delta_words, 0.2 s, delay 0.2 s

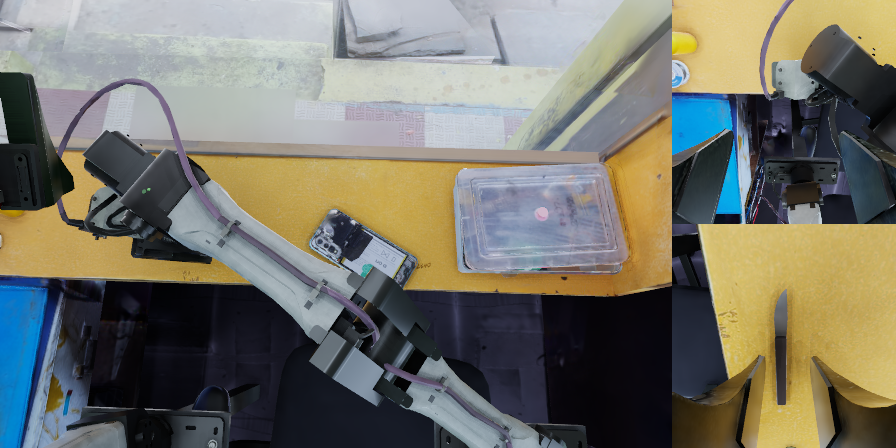R -202 672 158, -32 95 0, 3 1 100, 36. L -294 392 153, 0 87 49, 100 1 -2, 87. Camera 703, 0 96 27, 100 0 0

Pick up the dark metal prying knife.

R left 2 down 8 near 5 tipaway 0 close 1
